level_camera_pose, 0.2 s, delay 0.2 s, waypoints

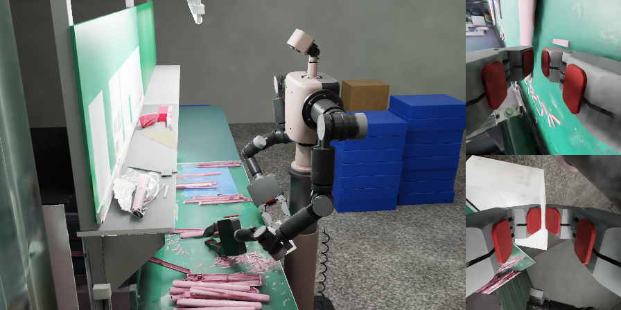R 235 1012 1782, 40 65 -65, 87 -48 6, 9. L -108 1008 1695, -50 48 72, 20 87 -44, 23. Camera 1027, 0 34 94, 100 0 0
R559753696540565435587452506009 L473752674450548572520587456023

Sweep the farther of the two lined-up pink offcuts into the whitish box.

R559753696539565435588452505009 L477752677458548577515587454023
